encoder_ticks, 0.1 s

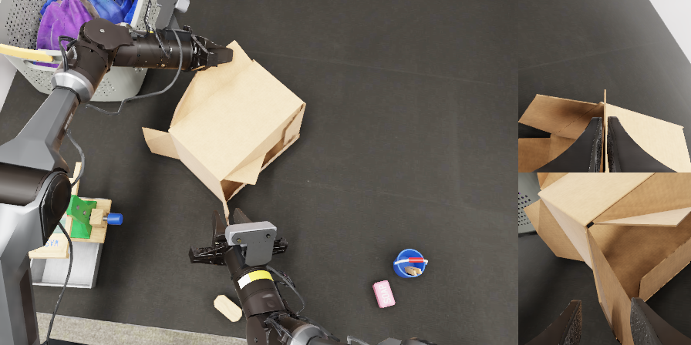R joints 71 116 -49 55 -47 -1, 288 67 100, 81 44 -40, 28 -88 -39, 32. L joints -1 135 -115 -64 57 48, 564 107 177, 39 -77 -50, -52 -64 57, 3. Camera 85 -12 854, 36 4 -93, 12 -99 0
2854,3370,1488,2671,1511,2036,32,2032,3586,738,1320,2693,2595,3

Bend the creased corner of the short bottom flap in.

2848,3366,1478,2664,1500,2038,32,2028,3590,726,1330,2703,2582,0
